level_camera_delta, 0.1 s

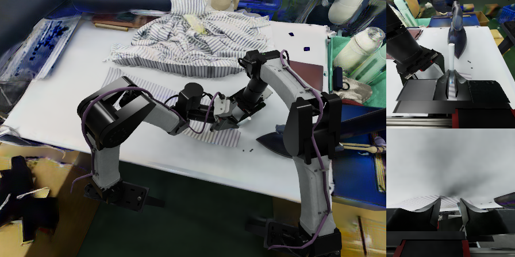R 124 692 346, -21 96 -16, 64 2 -77, 52. L 118 646 293, 97 17 -15, -16 6 -99, 11. Camera 704, -5 92 40, 100 5 0

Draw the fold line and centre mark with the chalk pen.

R512526492494501493501 L503507498500501498489
